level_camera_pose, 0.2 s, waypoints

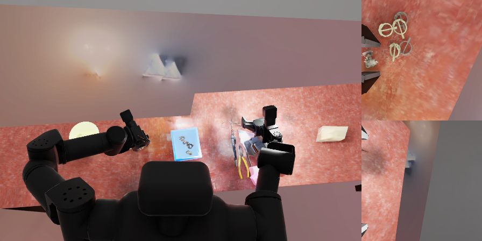R 339 1120 455, -18 57 80, 97 -2 23, 107. L -169 1244 340, 0 100 1, 89 -1 46, 38. Camera 1259, 1 94 35, 100 -1 0
R585780364482557580597498523107 L458811335500600501589499546038

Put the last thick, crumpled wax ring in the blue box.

hold
